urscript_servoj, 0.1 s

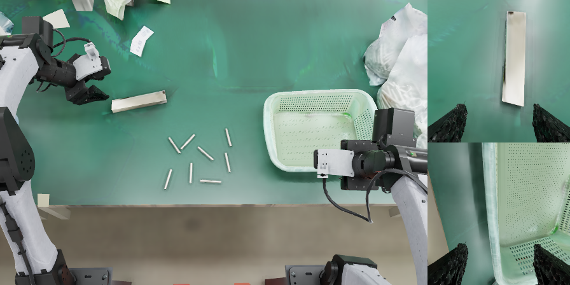R joints -7 67 54 -57 -3 -96, 249 -332 129, 33 1 -94, 94 -2 33, 60. L joints 6 128 108 -59 36 76, 478 258 87, 20 -57 -80, -96 -29 -3, 60. Camera -4 6 853, 39 -5 -92, -1 -100 4
servoj([-0.1278, 1.1730, 0.9347, -0.9962, -0.0567, -1.6766]) # right
rq_move(91) # right
servoj([0.0988, 2.2309, 1.8763, -1.0289, 0.6325, 1.3179]) # left
rq_move(91) # left

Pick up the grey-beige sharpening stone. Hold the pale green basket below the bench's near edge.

servoj([-0.1104, 1.1542, 0.9108, -0.9848, -0.0453, -1.7203]) # right
rq_move(92) # right
servoj([0.0864, 2.2823, 1.9388, -1.1094, 0.6843, 1.3621]) # left
rq_move(92) # left
